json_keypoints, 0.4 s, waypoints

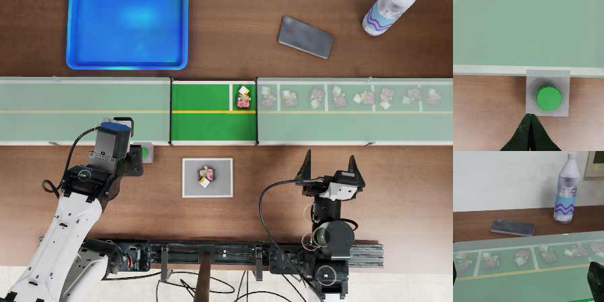R 248 -265 191, 99 -11 -11, -12 -99 -2, 93. L 258 207 104, 35 1 -94, 2 -100 -1, 0. Camera 157 -17 998, 12 -2 -99, 2 -100 2
{"right": {"points": [129.2, -251.0, 204.0, 254.3, -208.6, 192.3, 241.2, -320.7, 190.2]}, "left": {"points": [216.8, 205.2, 216.8, 258.7, 196.9, 104.3, 258.2, 216.9, 104.4]}}

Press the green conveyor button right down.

{"right": {"points": [129.2, -251.0, 204.0, 254.3, -208.6, 192.4, 241.2, -320.7, 190.2]}, "left": {"points": [222.1, 187.8, 181.9, 263.8, 179.3, 69.3, 263.4, 199.3, 69.4]}}
